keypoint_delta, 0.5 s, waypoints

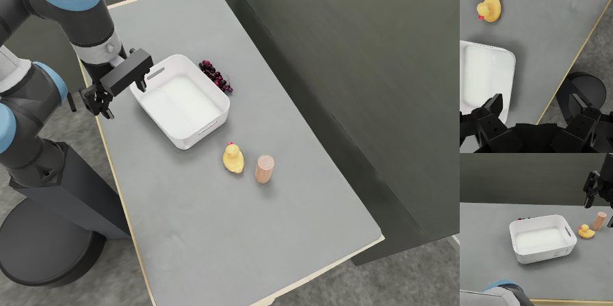R -222 543 399, -1 100 2, -63 1 -77, 85. Camera 858, 0 89 45, 100 0 0

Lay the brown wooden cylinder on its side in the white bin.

R716622405468464577417464639
